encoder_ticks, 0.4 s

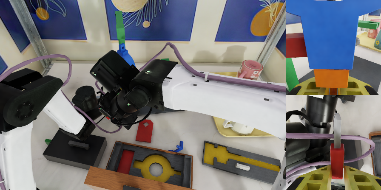R joints 62 104 93 -44 5 87, 237 107 194, 34 47 -82, -33 -75 -57, 13. L joints -21 116 38 78 21 1, 426 78 124, 74 -67 -2, -67 -74 0, 8. Camera -81 -9 606, 70 4 -71, 5 -100 -1
2755,3229,3109,1551,2104,3038,13,1810,3371,2477,2939,2287,2054,8

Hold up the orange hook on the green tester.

2762,3263,3107,1434,2023,2980,0,1808,3370,2479,2928,2280,2054,0
